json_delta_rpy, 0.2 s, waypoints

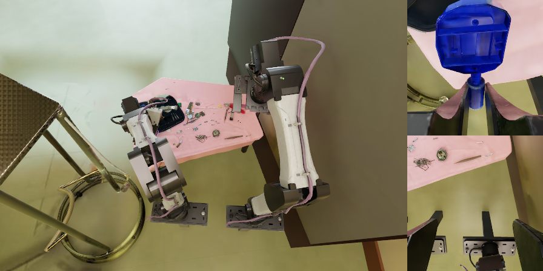R 275 -85 302, 48 1 -88, 1 -100 -1, 87. L 237 292 55, 24 5 -97, -16 -98 -9, 17. Camera -136 42 906, 46 3 -89, 7 -100 0

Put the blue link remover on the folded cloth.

{"right": {"position": {"x": -0.1, "y": 0.0, "z": 0.1}}, "left": {"position": {"x": -11.3, "y": -6.1, "z": -23.0}, "rotation": {"roll": -2.3, "pitch": 0.5, "yaw": -1.4}, "grip": 0.00}}
